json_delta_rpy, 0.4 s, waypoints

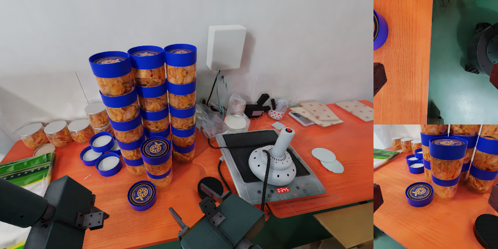R 597 -7 192, 75 60 -28, 63 -78 0, 86. L 534 194 149, 8 -34 -94, -97 -24 0, 86. Base. Camera 388 0 596, 77 0 -64, 0 -100 0

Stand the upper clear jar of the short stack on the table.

{"right": {"position": {"x": 0.1, "y": -0.1, "z": 0.0}, "rotation": {"roll": 0.1, "pitch": 0.0, "yaw": -0.1}}, "left": {"position": {"x": 0.2, "y": -0.2, "z": 0.1}, "rotation": {"roll": 0.0, "pitch": 0.0, "yaw": 0.1}}, "base": {"forward": 15.9, "left": 11.1, "turn_left": -0.6}}
